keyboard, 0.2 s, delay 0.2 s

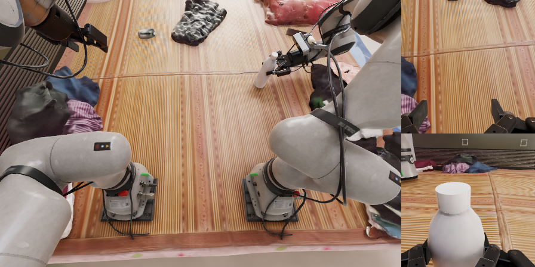R 333 582 632, -94 33 -14, -15 0 99, 65. L -339 332 441, 1 89 45, 100 0 -4, 89. Camera 712, 0 91 41, 100 0 0

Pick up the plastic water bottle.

R> x40
